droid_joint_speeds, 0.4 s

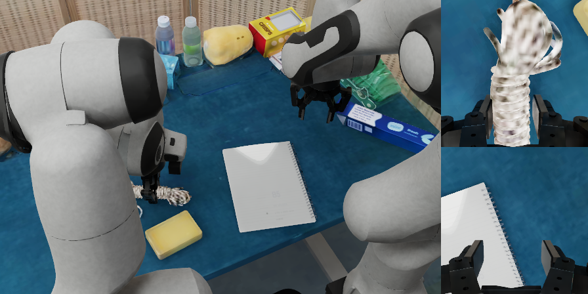R joints -16 -15 9 -156 4 141 -22, 388 -302 173, -1 0 -100, -54 -84 0, 52. L joints -5 20 -12 -144 14 163 42, 433 99 24, 0 0 -100, -89 45 0, 34. Camera -308 234 1042, 60 -25 -76, -39 -92 0

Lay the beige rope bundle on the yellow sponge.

[0.00, 0.00, 0.00, -0.01, 0.00, 0.00, 0.00, 0.39, 0.08, -0.16, -0.11, -0.03, -0.10, -0.12, 0.07, 0.82]
